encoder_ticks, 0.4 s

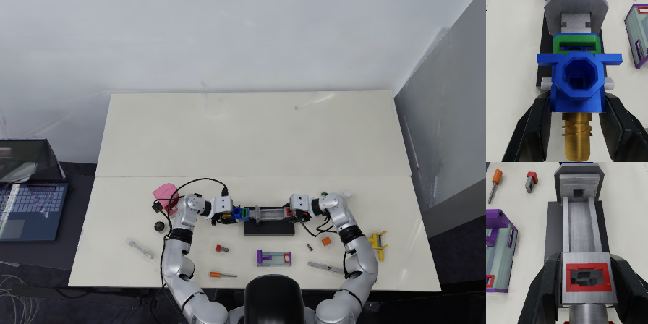R joints -57 -46 42 29 30 9 73, 329 -72 100, 1 81 -59, 100 -2 -1, 34. L joints -60 46 -42 39 -25 1 -80, 332 91 84, -2 -78 -63, -100 2 2, 36. Camera -9 57 1138, 45 0 -89, -2 -100 -1
1401,1524,2521,2373,2394,2153,2877,34,1369,2567,1567,2494,1769,2056,1143,36

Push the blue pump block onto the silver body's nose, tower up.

1401,1524,2521,2373,2394,2153,2877,0,1373,2568,1563,2451,1768,2089,1170,0
